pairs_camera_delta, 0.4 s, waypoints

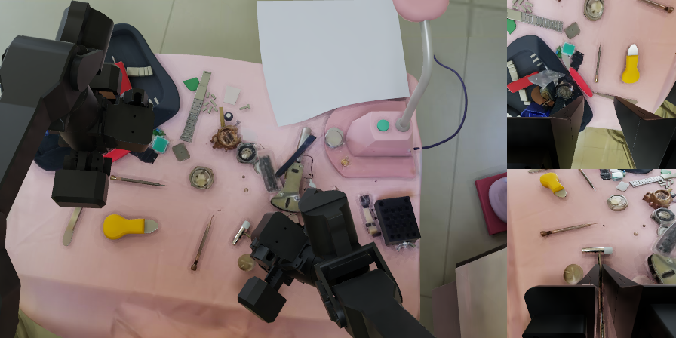R 10 107 913, -58 -13 80, 54 -79 27, 2. L -207 -21 852, 0 32 95, -5 95 -32, 37. Camera 917, 0 -30 -95

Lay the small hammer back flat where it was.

R: position x=-4 y=-25 z=-44 rotation rx=-1.4 ry=-2.4 rz=+6.2 grip=-2 | L: position x=+15 y=-13 z=-2 rotation rx=+7.5 ry=+0.0 rz=-18.2 grip=-1
